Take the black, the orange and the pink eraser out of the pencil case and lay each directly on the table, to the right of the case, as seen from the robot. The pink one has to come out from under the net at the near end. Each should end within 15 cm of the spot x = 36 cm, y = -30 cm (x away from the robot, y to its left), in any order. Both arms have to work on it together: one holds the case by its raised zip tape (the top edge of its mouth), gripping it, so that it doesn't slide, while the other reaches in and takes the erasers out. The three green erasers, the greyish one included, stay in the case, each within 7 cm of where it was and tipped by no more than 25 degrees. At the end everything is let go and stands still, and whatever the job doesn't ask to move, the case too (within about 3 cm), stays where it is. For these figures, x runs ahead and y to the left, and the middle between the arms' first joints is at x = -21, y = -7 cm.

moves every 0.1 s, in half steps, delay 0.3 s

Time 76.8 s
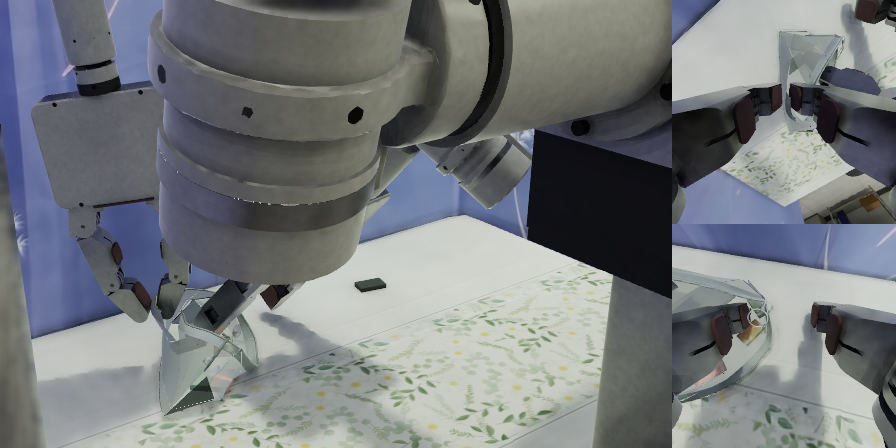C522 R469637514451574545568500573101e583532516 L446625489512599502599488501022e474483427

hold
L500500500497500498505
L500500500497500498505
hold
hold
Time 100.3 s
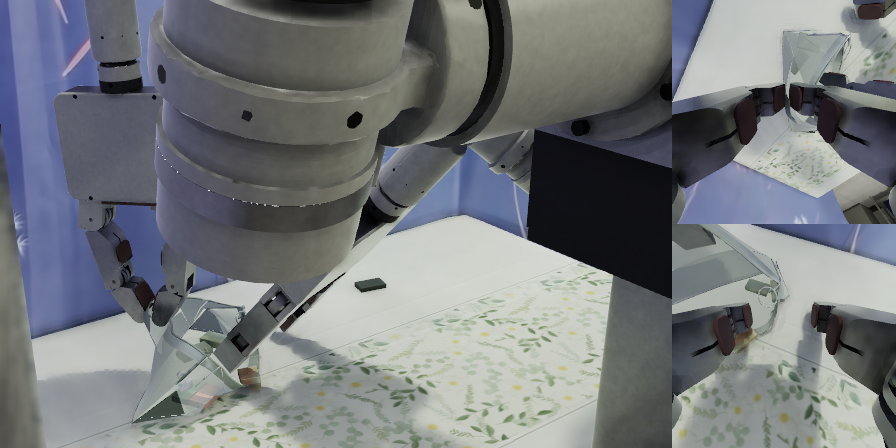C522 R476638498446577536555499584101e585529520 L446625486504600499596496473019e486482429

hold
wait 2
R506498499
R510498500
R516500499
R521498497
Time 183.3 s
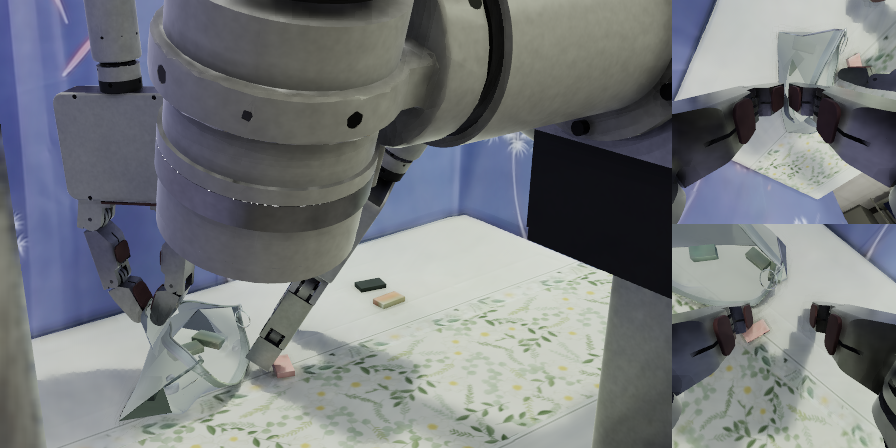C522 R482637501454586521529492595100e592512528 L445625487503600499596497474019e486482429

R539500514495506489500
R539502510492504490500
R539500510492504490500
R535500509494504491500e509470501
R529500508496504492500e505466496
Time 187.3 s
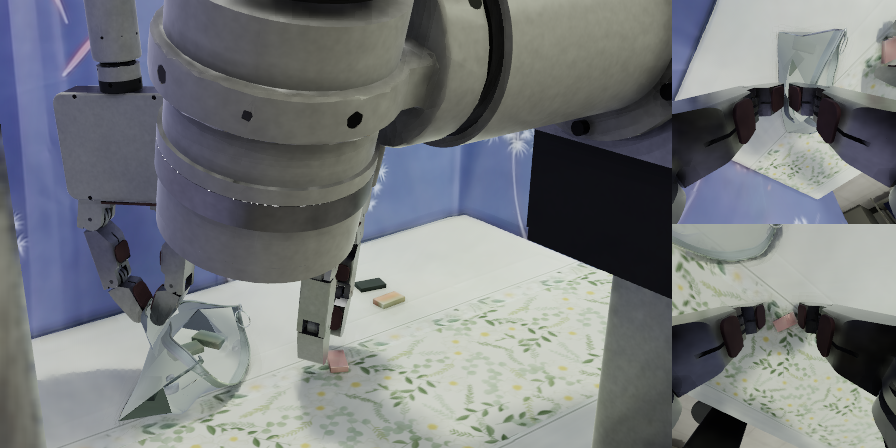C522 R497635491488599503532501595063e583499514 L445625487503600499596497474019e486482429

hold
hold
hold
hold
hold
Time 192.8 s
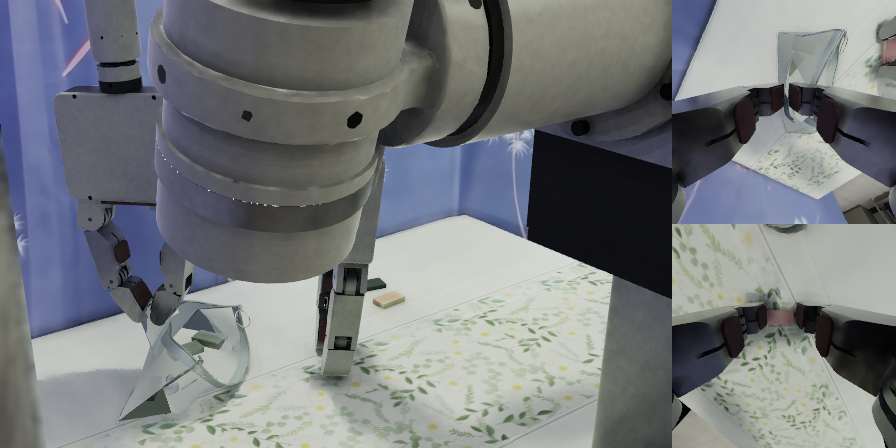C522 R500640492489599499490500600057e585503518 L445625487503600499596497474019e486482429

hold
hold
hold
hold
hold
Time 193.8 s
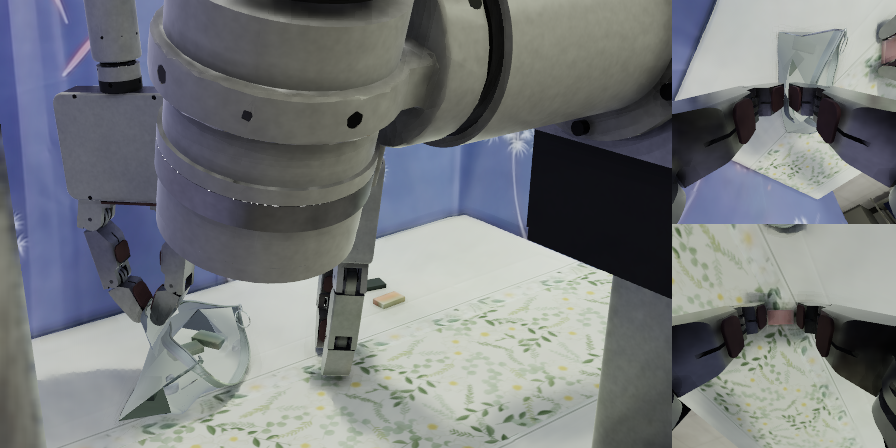C522 R500640492489599499490500600057e585503518 L445625487503600499596497474019e486482429

hold
hold
hold
hold
hold
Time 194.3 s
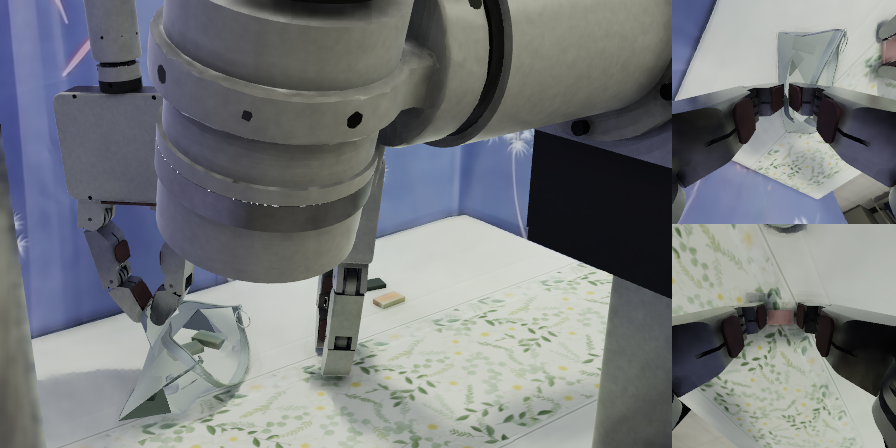C522 R500640492489599499490500600057e585503518 L445625487503600499596497474019e486482429

hold
hold
hold
hold
hold
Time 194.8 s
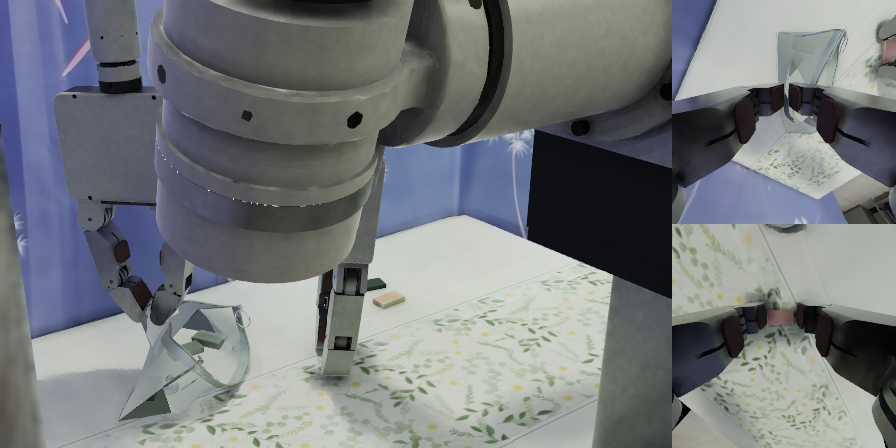C522 R500640492489599499490500600058e585503518 L445625487503600499596497474019e486482429

hold
hold
hold
hold
hold
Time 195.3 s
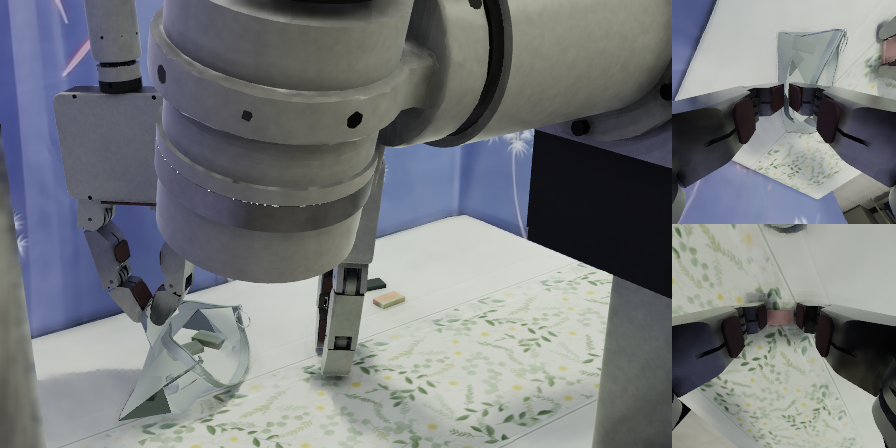C522 R500640492489599499490500600057e585503518 L445625487503600499596497474019e486482429

hold
hold
hold
hold
hold
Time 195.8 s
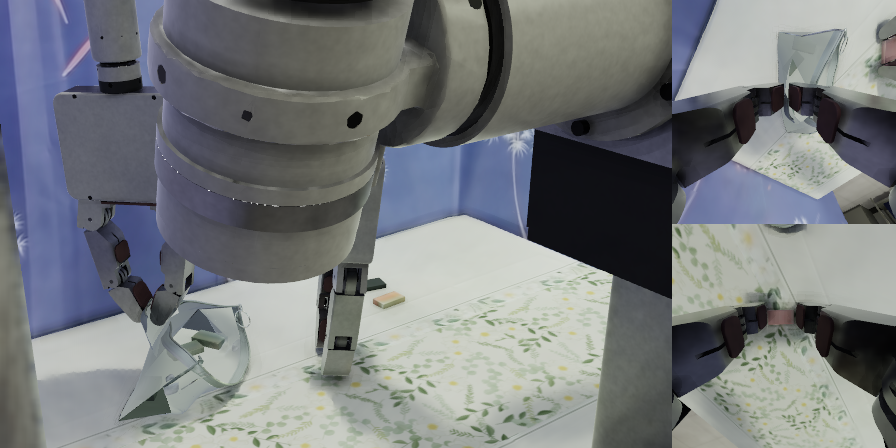C522 R500640492489599499490500600057e585503518 L445625487503600499596497474019e486482429

hold
hold
hold
hold
hold
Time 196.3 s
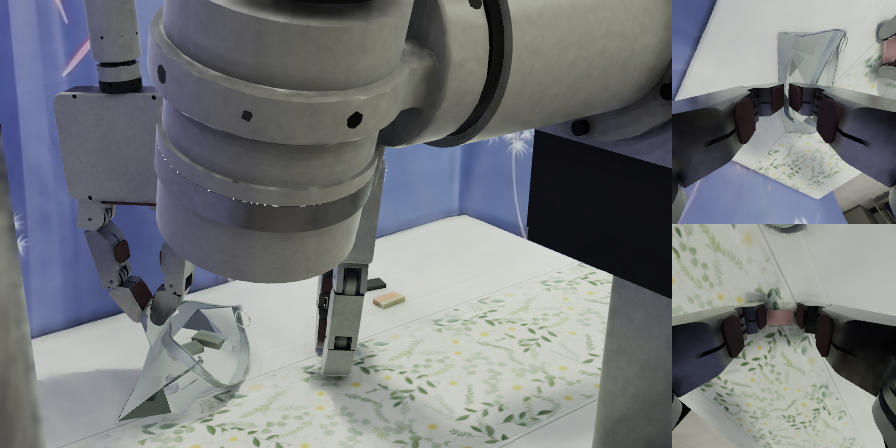C522 R500640492489599499490500600057e585503518 L445625487503600499596497474019e486482429

hold
hold
hold
hold
hold
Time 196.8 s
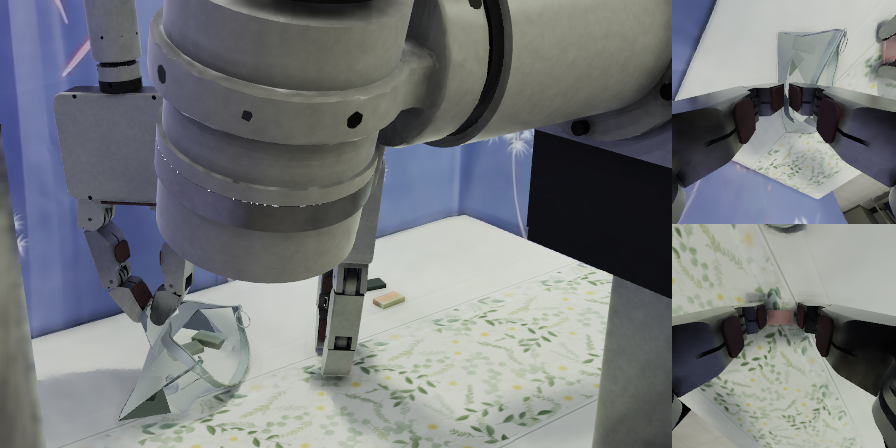C522 R500640492489599499490500600057e585503518 L445625487503600499596497474019e486482429

hold
hold
hold
hold
hold
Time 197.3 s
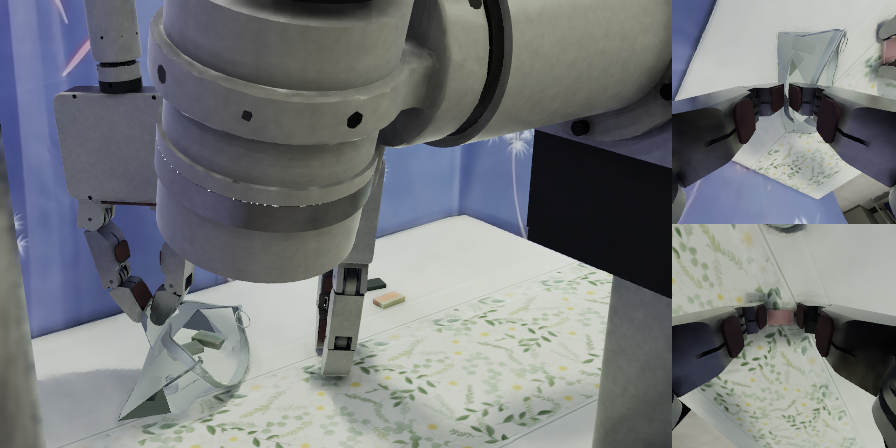C522 R500640492489599499490500600058e585503518 L445625487503600499596497474019e486482429

hold
hold
hold
hold
hold
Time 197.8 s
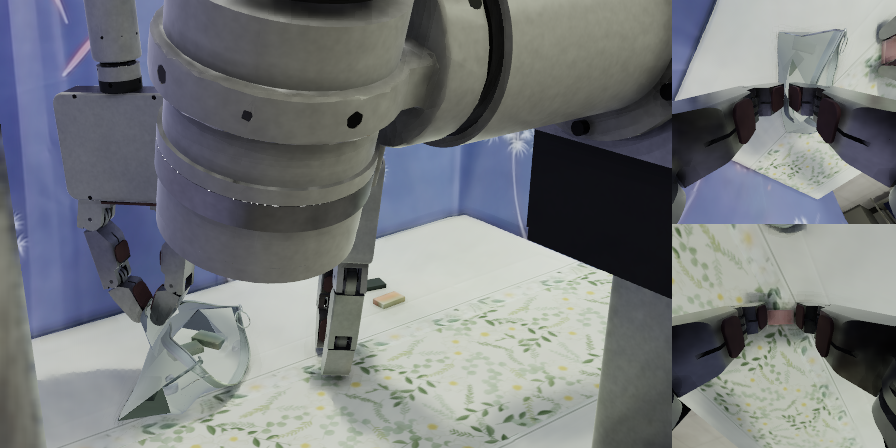C522 R500640492489599499490500600057e585503518 L445625487503600499596497474019e486482429

hold
hold
hold
hold
hold
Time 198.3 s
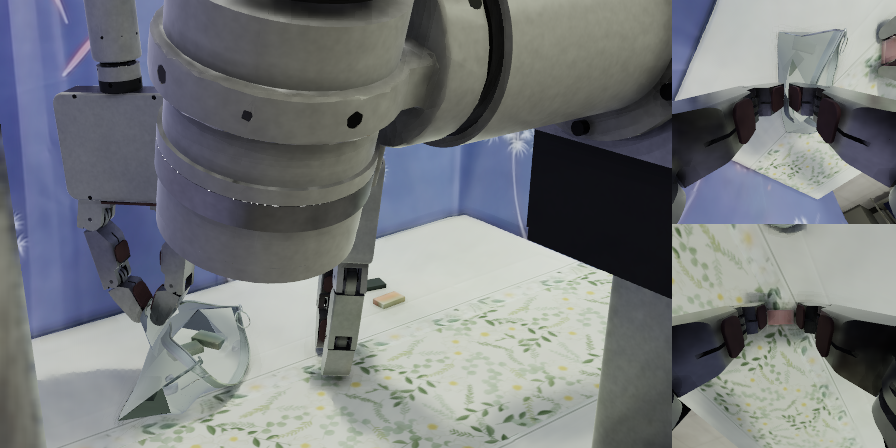C522 R500640492489599499490500600057e585503518 L445625487503600499596497474019e486482429

hold
hold
hold
hold
hold
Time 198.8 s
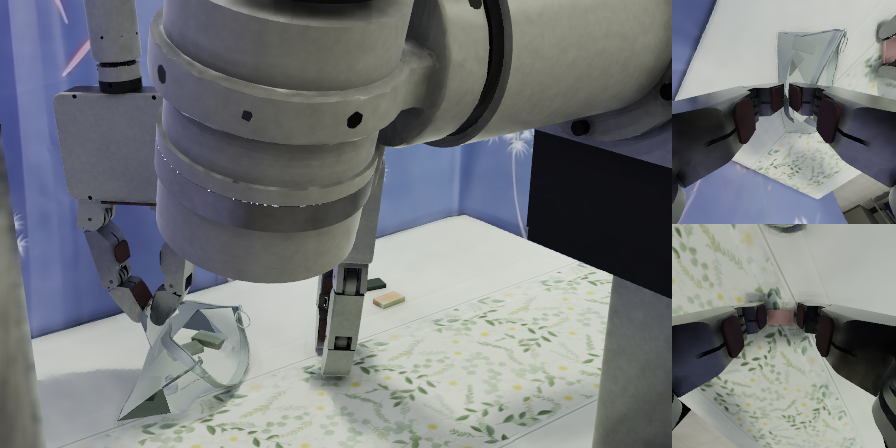C522 R500640492489599499490500600057e585503518 L445625487503600499596497474019e486482429

hold
hold
hold
hold
hold
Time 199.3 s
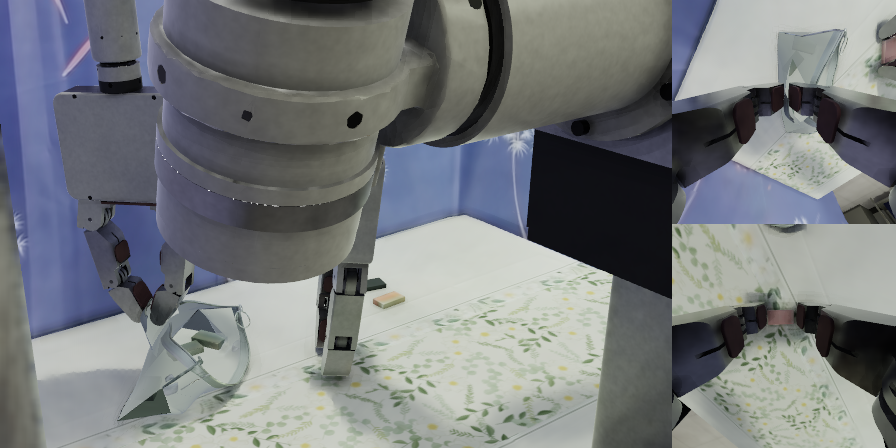C522 R500640492489599499490500600058e585503518 L445625487503600499596497474019e486482429

hold
hold
hold
hold
hold
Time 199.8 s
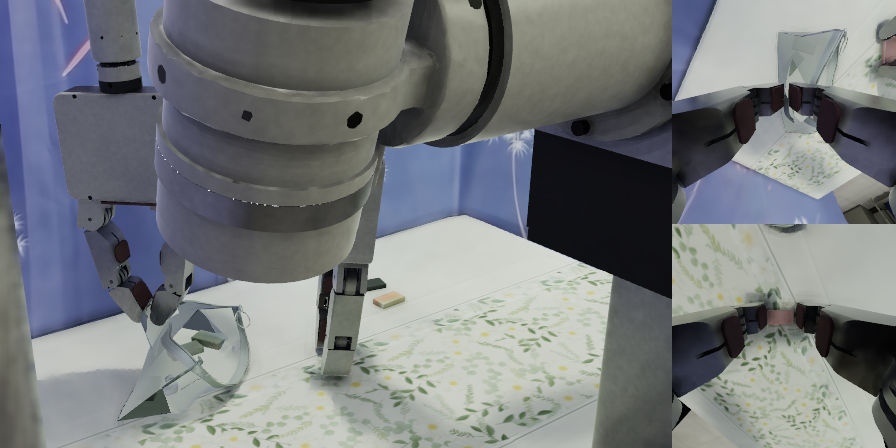C522 R500640492489599499490500600057e585503518 L445625487503600499596497474019e486482429

hold
hold
hold
hold
hold
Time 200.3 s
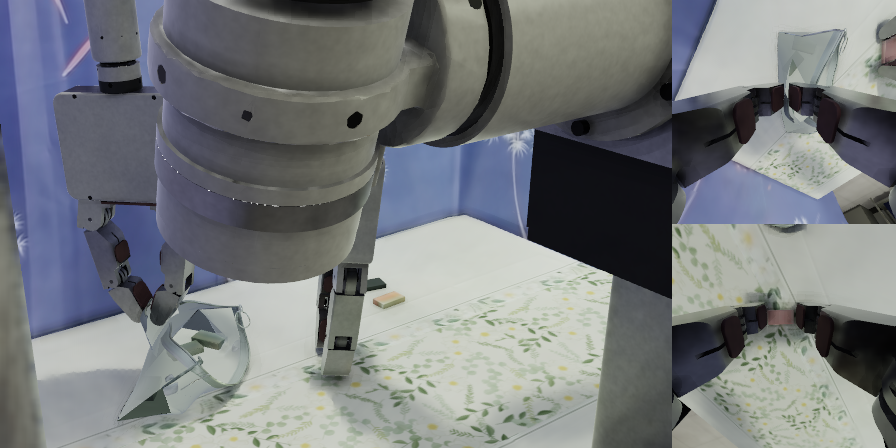C522 R500640492489599499490500600057e585503518 L445625487503600499596497474019e486482429

hold
hold
hold
hold
hold
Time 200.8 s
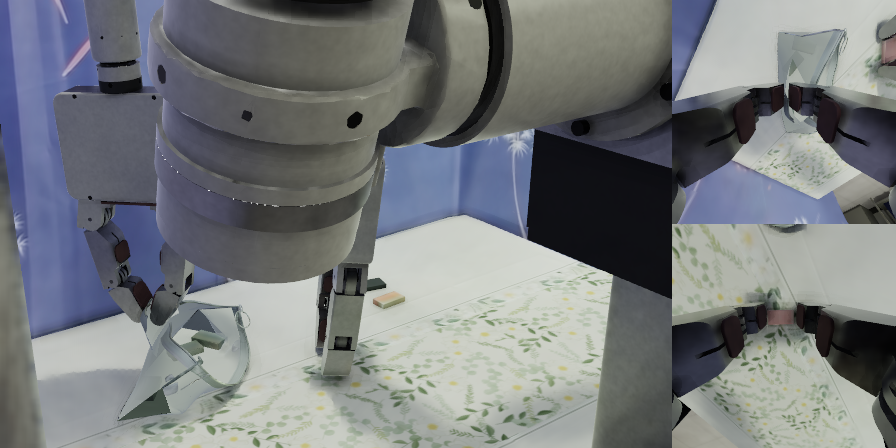C522 R500640492489599499490500600057e585503518 L445625487503600499596497474019e486482429

hold
hold
hold
hold
hold
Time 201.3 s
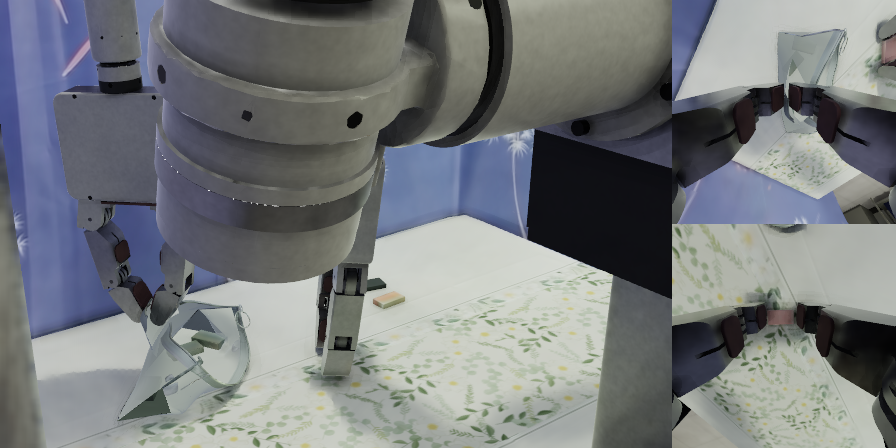C522 R500640492489599499490500600057e585503518 L445625487503600499596497474019e486482429

hold
hold
hold
hold
hold
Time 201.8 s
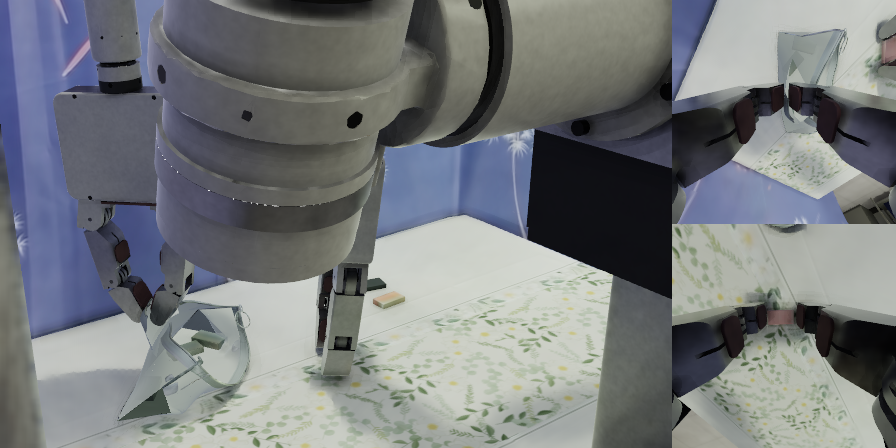C522 R500640492489599499490500600058e585503518 L445625487503600499596497474019e486482429

hold
hold
hold
hold
hold
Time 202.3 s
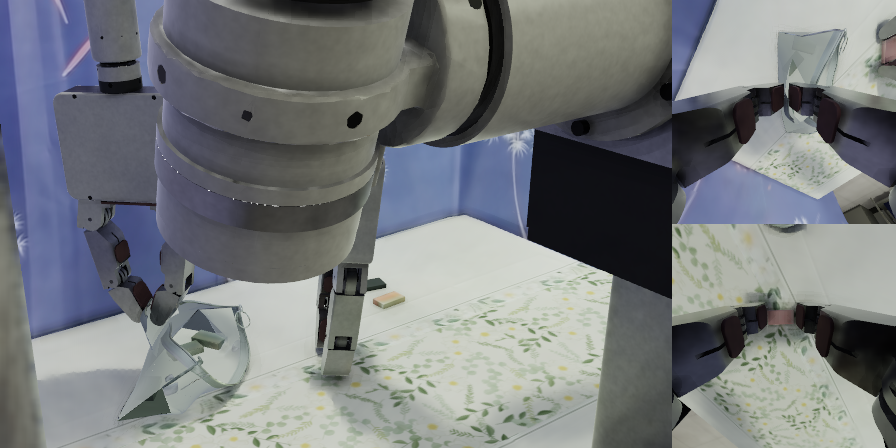C522 R500640492489599499490500600057e585503518 L445625487503600499596497474019e486482429

hold
hold
hold
hold
hold
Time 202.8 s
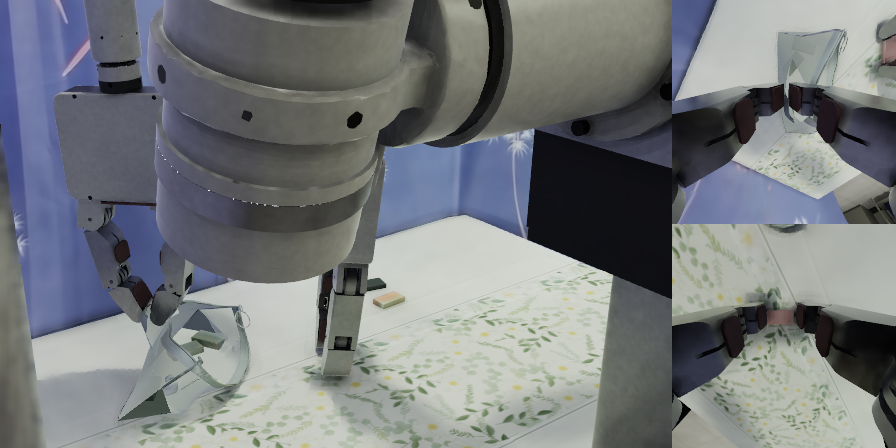C522 R500640492489599499490500600057e585503518 L445625487503600499596497474019e486482429

hold
hold
hold
hold
hold
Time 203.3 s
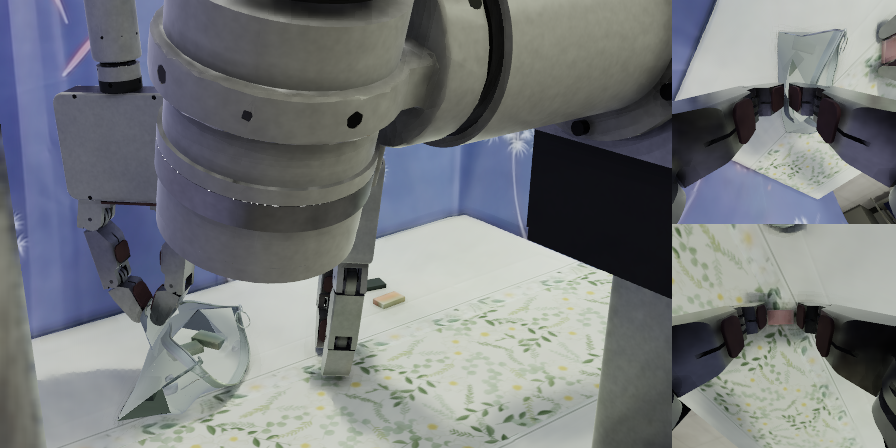C522 R500640492489599499490500600057e585503518 L445625487503600499596497474019e486482429

hold
hold
hold
hold
hold
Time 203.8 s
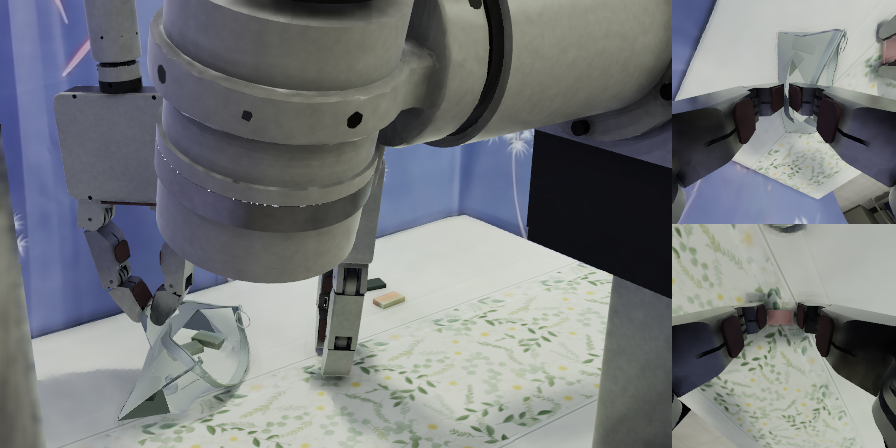C522 R500640492489599499490500600058e585503518 L445625487503600499596497474019e486482429

hold
hold
hold
hold
hold
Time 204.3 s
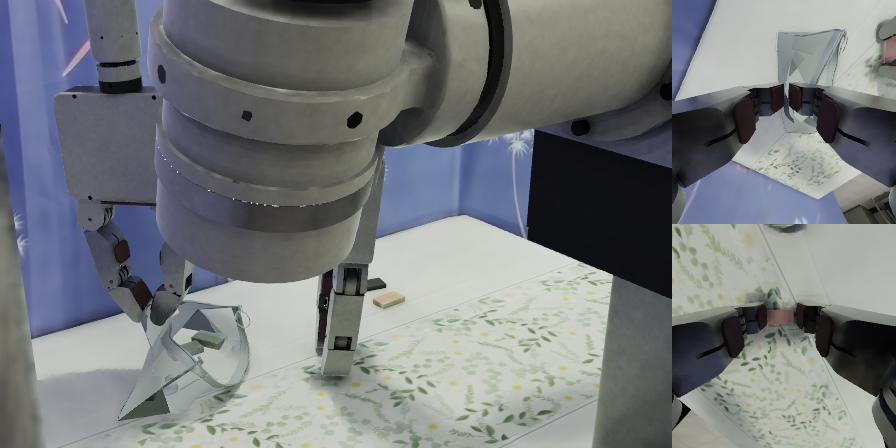C522 R500640492489599499490500600057e585503518 L445625487503600499596497474019e486482429

hold
hold
hold
hold
hold
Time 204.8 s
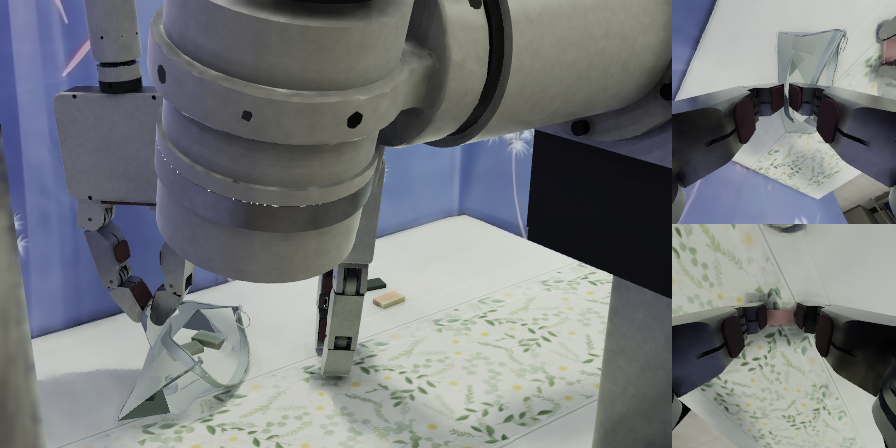C522 R500640492489599499490500600057e585503518 L445625487503600499596497474019e486482429

hold
hold
hold
hold
hold
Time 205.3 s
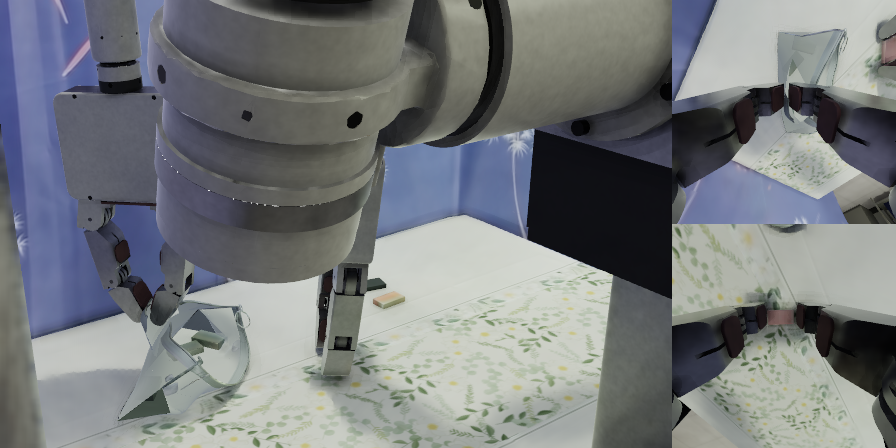C522 R500640492489599499490500600057e585503518 L445625487503600499596497474019e486482429

hold
hold
hold
hold
hold
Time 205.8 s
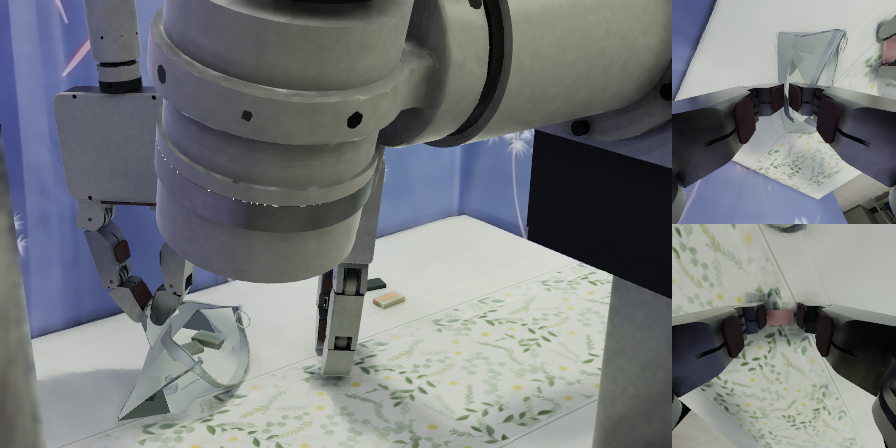C522 R500640492489599499490500600057e585503518 L445625487503600499596497474019e486482429

hold
hold
hold
hold
hold
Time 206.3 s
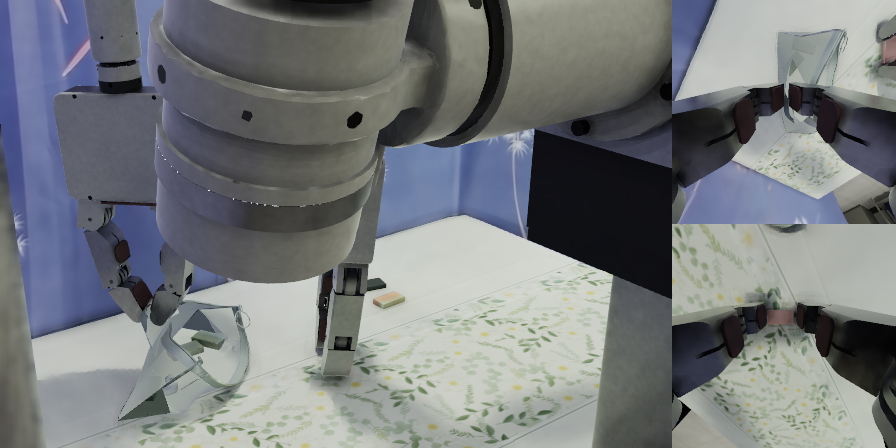C522 R500640492489599499490500600058e585503518 L445625487503600499596497474019e486482429

hold
hold
hold
hold
hold
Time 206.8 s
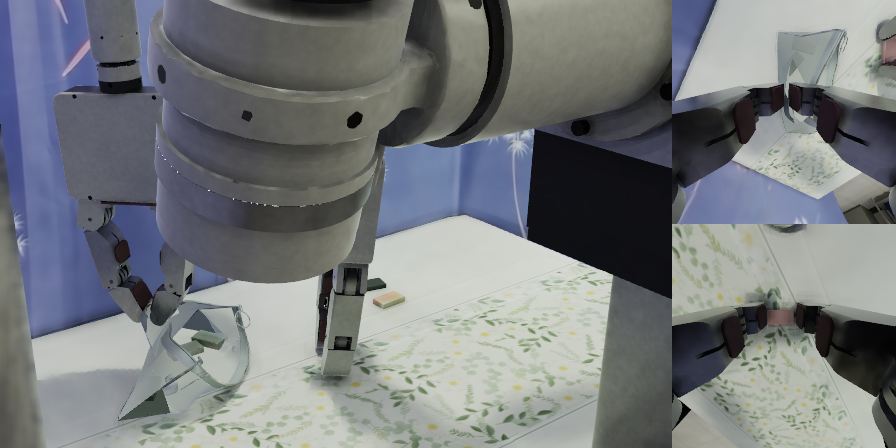C522 R500640492489599499490500600057e585503518 L445625487503600499596497474019e486482429

hold
hold
hold
hold
hold
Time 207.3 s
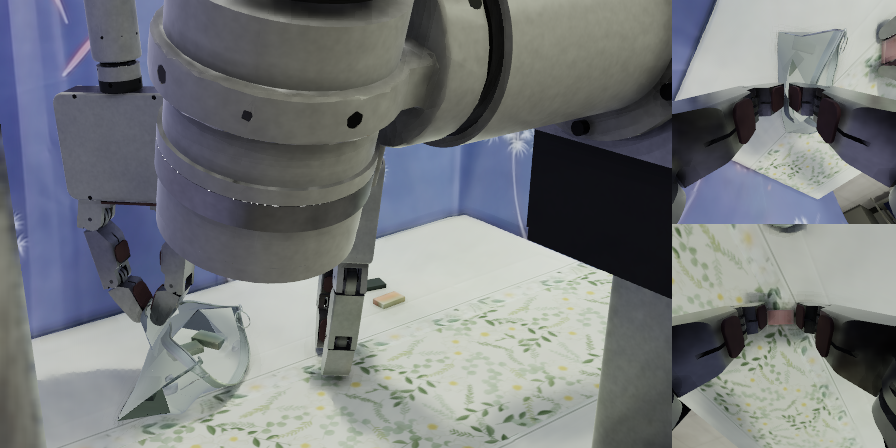C522 R500640492489599499490500600057e585503518 L445625487503600499596497474019e486482429

hold
hold
hold
hold
hold
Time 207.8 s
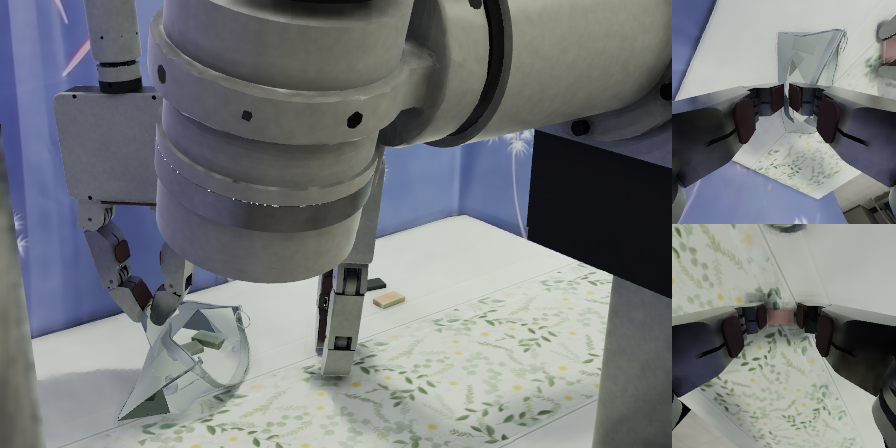C522 R500640492489599499490500600057e585503518 L445625487503600499596497474019e486482429

hold
hold
hold
hold
hold
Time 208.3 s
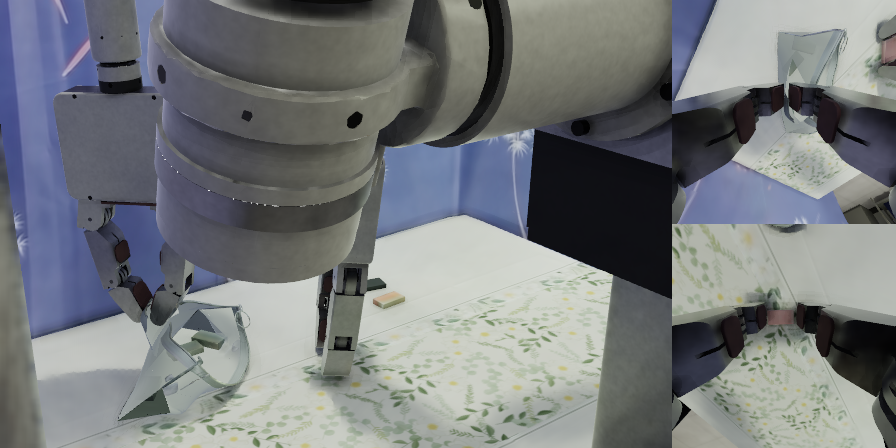C522 R500640492489599499490500600057e585503518 L445625487503600499596497474019e486482429

hold
hold
hold
hold
hold
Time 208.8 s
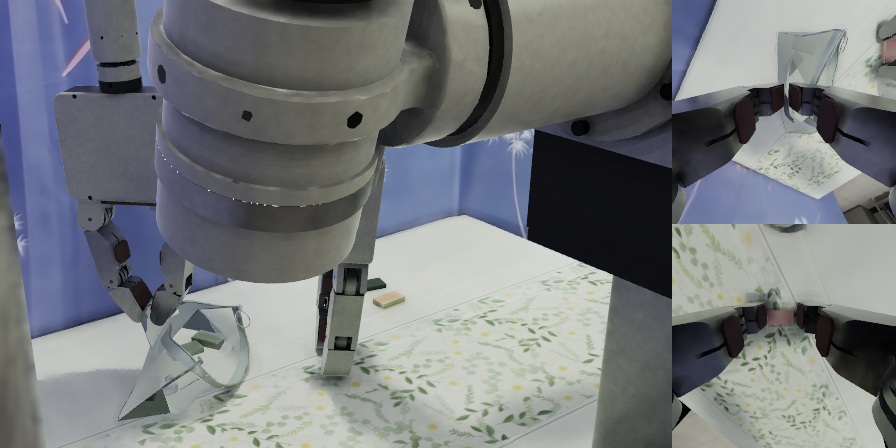C522 R500640492489599499490500600058e585503518 L445625487503600499596497474019e486482429

R504500498
R506498495
R503500495500500500506
R501504498
R500506500
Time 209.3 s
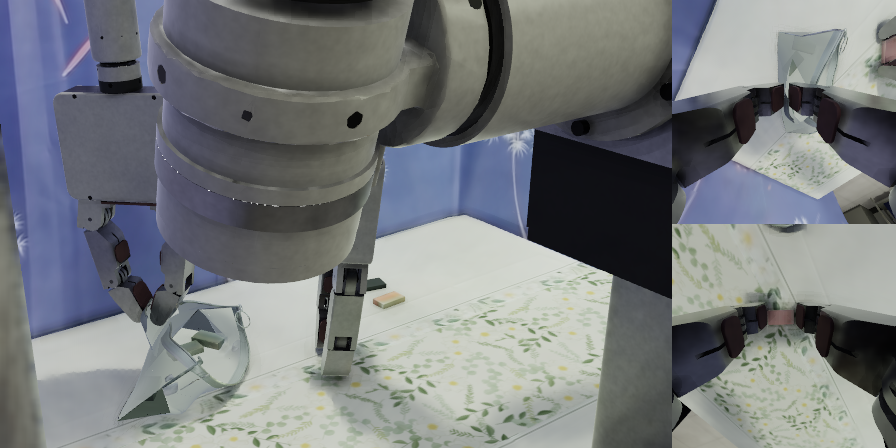C522 R500641491489599499490500600057e585503518 L445625487503600499596497474019e486482429

R500506500
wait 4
R502498501
R502498501
R500498500500500500488
R500500500500500500488
R499500502500500500496
R499502502500500500493
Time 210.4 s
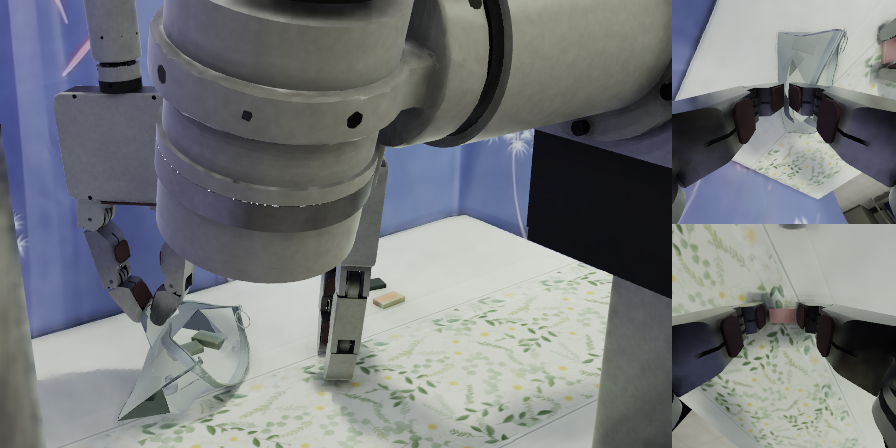C522 R501641491489599499490500599055e585503518 L445625487503600499596497474019e486482429

hold
R500500500500500500496
hold
R500500500500500500510
hold
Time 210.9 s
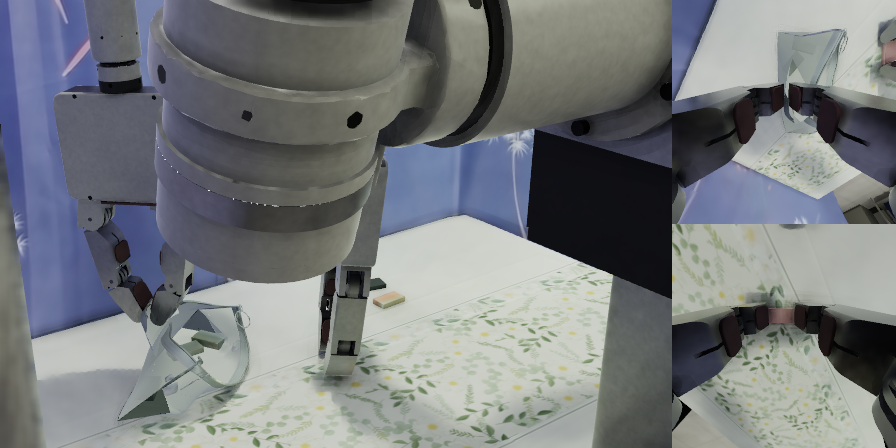C522 R501641491489599499490500600039e585503518 L445625487503600499596497474019e486482429

R500500500500500500505
hold
hold
hold
hold
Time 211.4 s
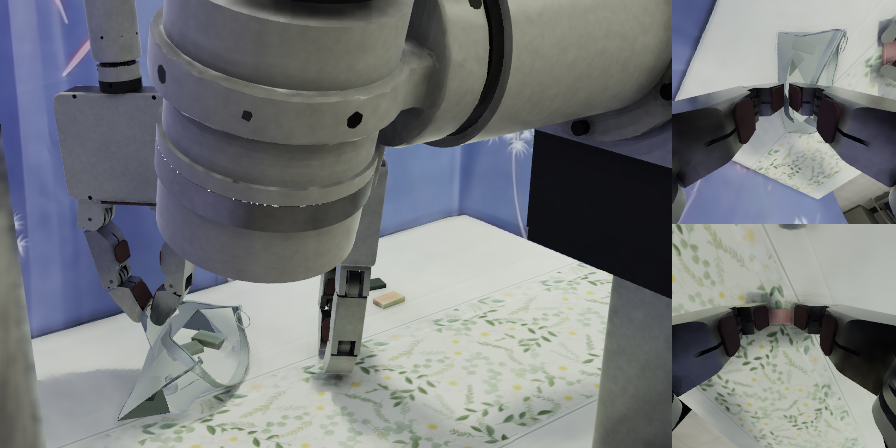C522 R501641491489599499490500600035e585503518 L445625487503600499596497474019e486482429

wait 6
R500498500
R500494500
R500492500
R500490500
R500488500
R499486502
R499492502
hold
hold
hold
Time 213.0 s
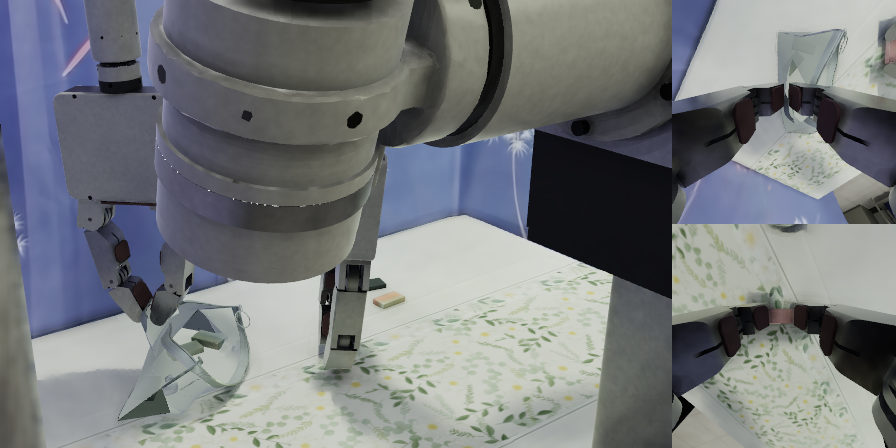C522 R501639491489599499491500600036e586502518 L445625487503600499596497474019e486482429

R504498505500504500500
R506498509500508500500
R513498523500518500500
R519498532499526497500
R526496544499532497500
R529494549499538497500
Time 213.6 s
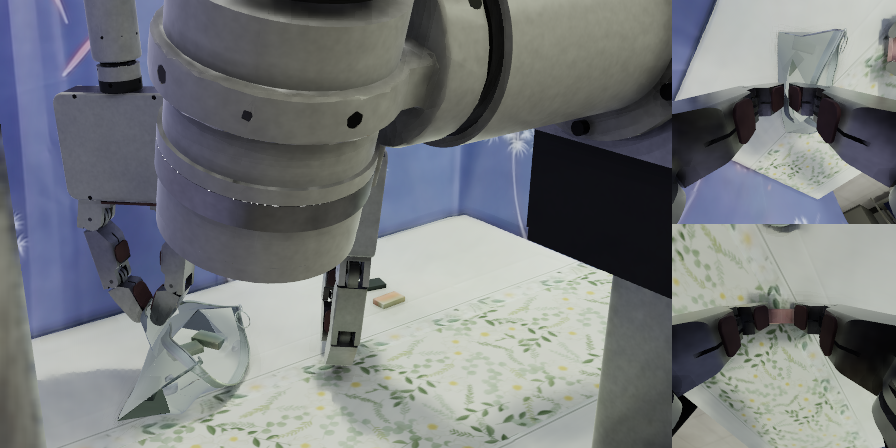C522 R502638492489599499496500600036e587500519 L445625487503600499596497474019e486482429

R532494556499542497500e519466511
R530496555501542498500e519464508
R533494559501540498500
R533496554499540497500
R536498556499542497500
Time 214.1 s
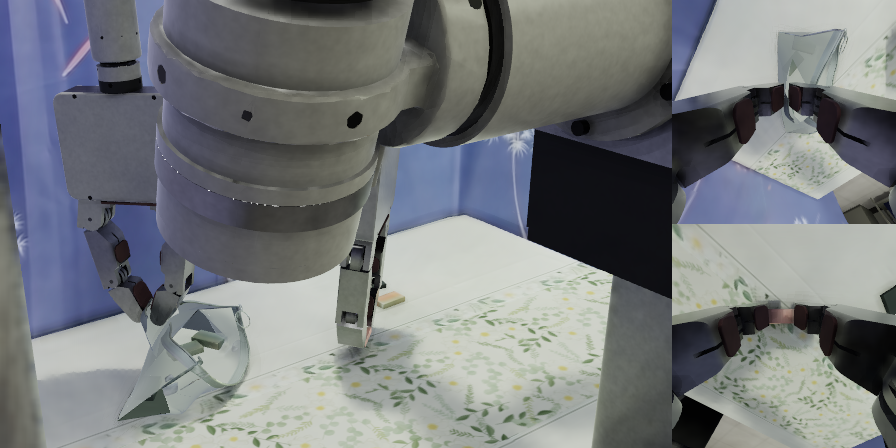C522 R509638504491600502529501596036e591495523 L445625487503600499596497474019e486482429

R538500555498540499500
R539500556498540499500
R540500554499540497500
R535502548499534497500
R529502542498530499500
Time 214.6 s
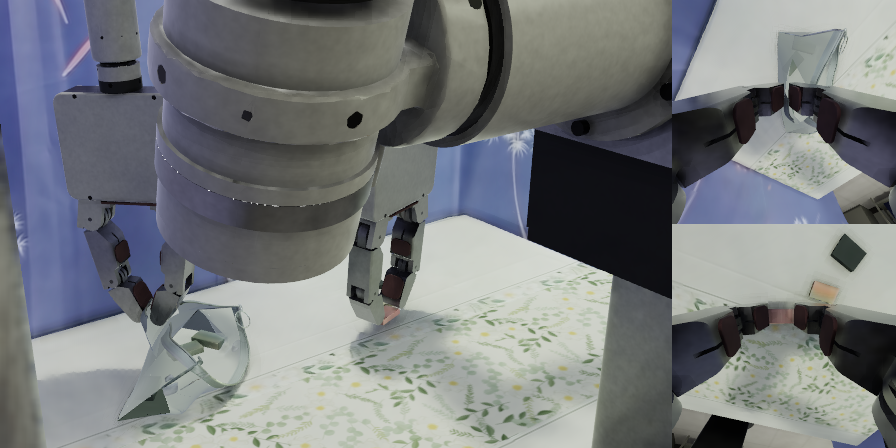C522 R518637518494600503563501578036e596490527 L445625487503600499596497474019e486482429

R520510528500520500500
R513516516500510500500
R509516508
R505512503
R502510501
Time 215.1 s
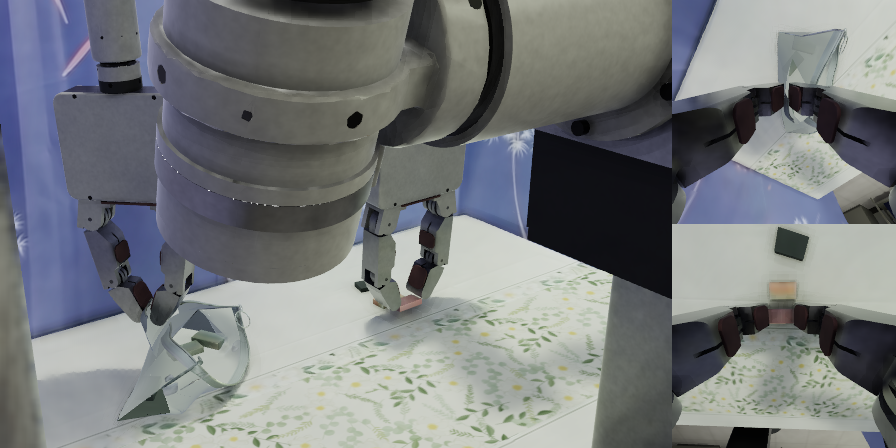C522 R525638528497600504581500559036e601489531 L445625487503600499596497474019e486482429

R500510500
R500506500
hold
hold
hold
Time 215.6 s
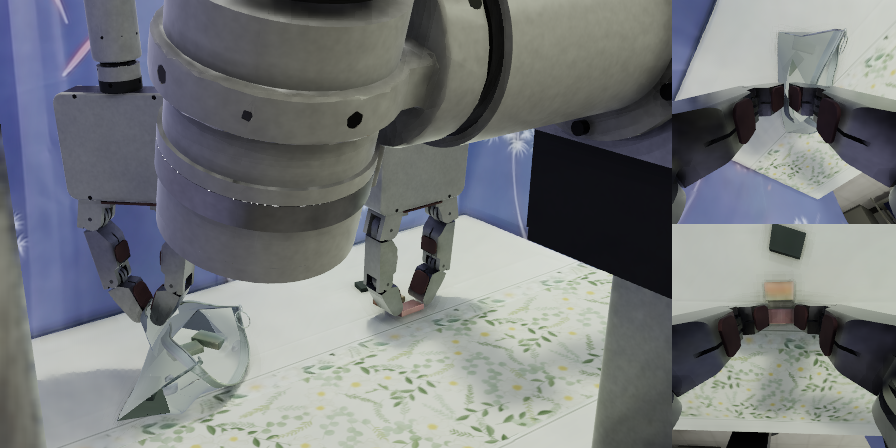C522 R526641529497600504581501558036e601490531 L445625487503600499596497474019e486482429

R501500498500500500514
R501498498500500500514
R500496500500500500515
R499494502500500500511
R500484500500500500507 L504498498
R500474500 L507496497e516500501
R500464500500500500506 L509494497500500500513e519500501
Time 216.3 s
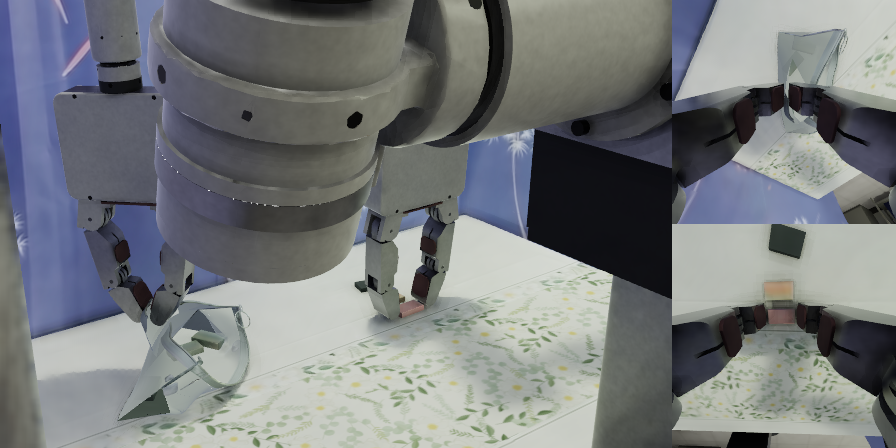C522 R526641529497600504581500558058e601489531 L445625487503600499596497474019e486482429

R500458500500500500506 L508494498499500502513
R497448498 L511492498500500500520
R493440495 L511490498500500500515
R486434493500500500505 L511488498500500500518
R480432491500500500507 L510488500500500500511
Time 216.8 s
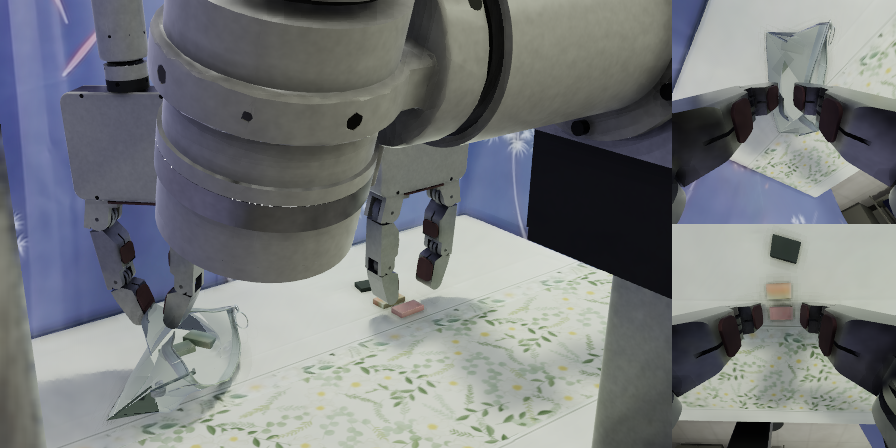C522 R527633529497600504582500558068e602486531 L448625486504600498596496473035e489482429

R473434486 L507482500500500500510
R470436484e488466465 L504474501500500500506
R473446486e487466462 L502454501
R476452489502500501505 L500438500502500501509
R486468493 L498428503502500501505
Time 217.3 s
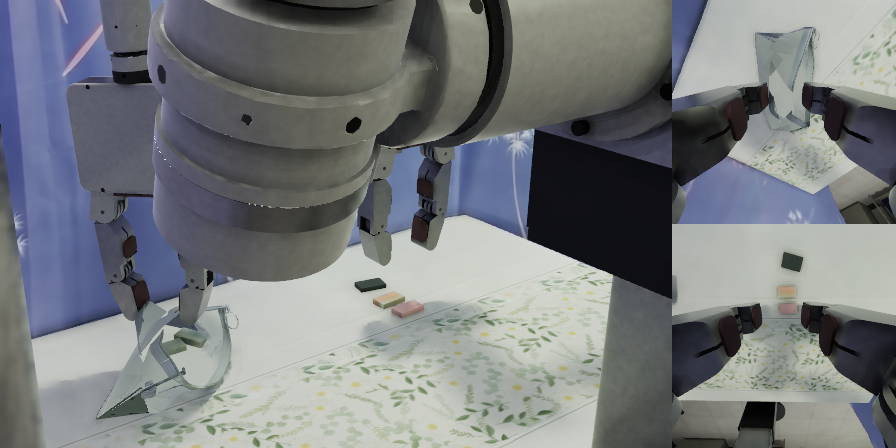C522 R523617526498600503582500558072e603479527 L450621485504600498596496473061e491480428

R489480495 L495424504
R497492498 L495434504500500500509
Re499484484 L495442504502500501507
Re498484482 L496462502
R499498504 L496474502500500500506
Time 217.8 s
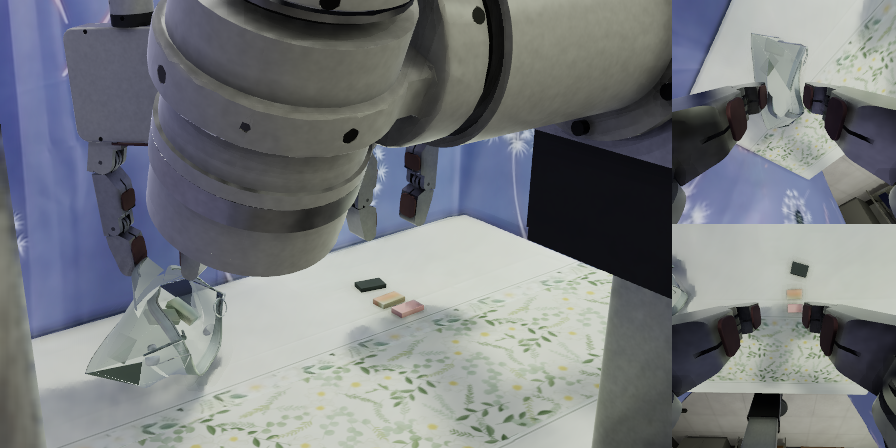C522 R519608524498600504582500558075e600474521 L450605485503600498596496473071e492474425

L499488502500500500506
hold
hold
L500500500500500500507
hold
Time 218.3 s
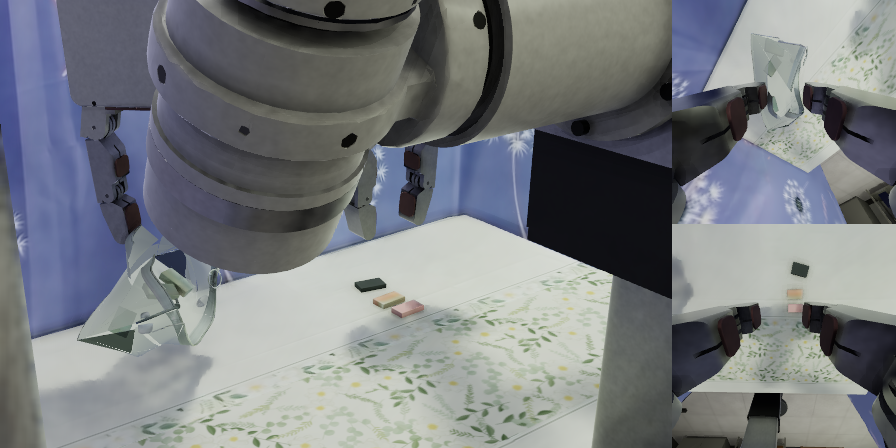C522 R519608524498600504581500558075e600473519 L449597485503600498596497473068e492471424

hold
L500500500500500500507
hold
hold
L499500502500498500509
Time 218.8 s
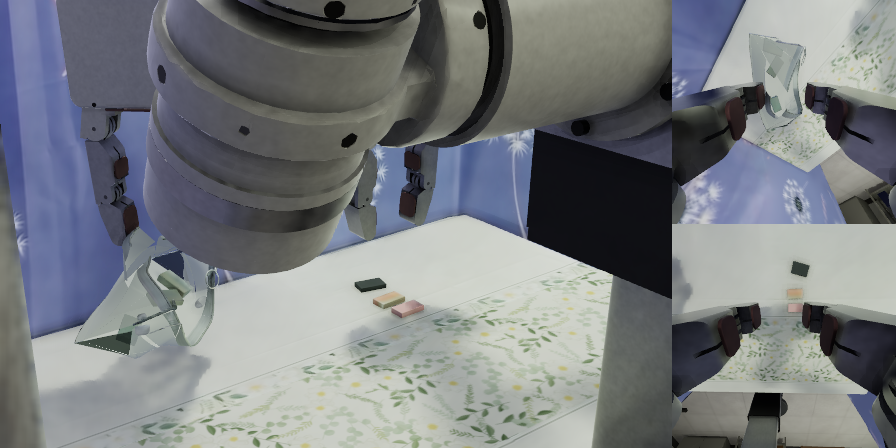C522 R519608524498600504582500558075e600473519 L449597485503600498596497473073e492471424

hold
hold
L500500500500500500508
hold
hold
